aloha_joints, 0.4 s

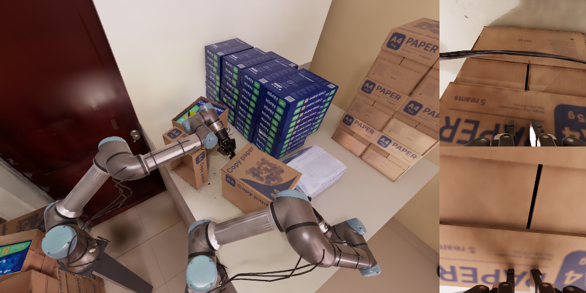R joints 16 -32 69 2 -55 149, 396 -652 230, 38 77 52, -87 49 -9, 20. L joints 46 -35 37 -99 -138 -291, 571 -338 242, -45 -59 -67, 86 -49 -15, 20. Camera -150 -406 1120, 66 13 -74, 19 -98 0
[0.804, -0.616, 0.652, -1.728, -2.401, -5.079, 0.23, 0.275, -0.561, 1.202, 0.042, -0.961, 2.603, 0.23]

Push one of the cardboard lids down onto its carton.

[0.830, -0.619, 0.637, -1.673, -2.407, -5.032, 0.23, 0.254, -0.544, 1.154, 0.064, -0.976, 2.619, 0.23]
